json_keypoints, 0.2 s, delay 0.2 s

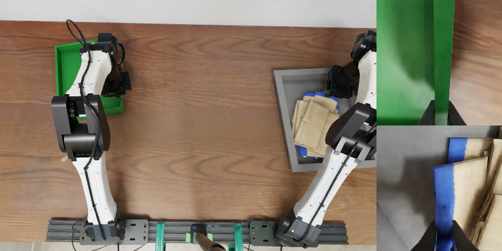R 449 -439 63, -1 0 -100, -97 24 2, 11. L 444 275 29, -2 -1 -100, 21 -98 1, 8. Camera 43 51 885, 32 -2 -95, 1 -100 2
{"right": {"points": [450.7, -439.8, 183.4, 464.1, -443.1, 63.2, 433.7, -435.5, 63.7]}, "left": {"points": [446.8, 276.2, 149.4, 447.4, 261.3, 29.5, 441.5, 289.0, 29.3]}}

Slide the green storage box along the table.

{"right": {"points": [419.5, -401.8, 290.6, 448.1, -417.8, 174.8, 428.4, -419.7, 171.9]}, "left": {"points": [444.9, 277.4, 161.4, 452.0, 269.4, 41.5, 437.3, 282.9, 41.4]}}
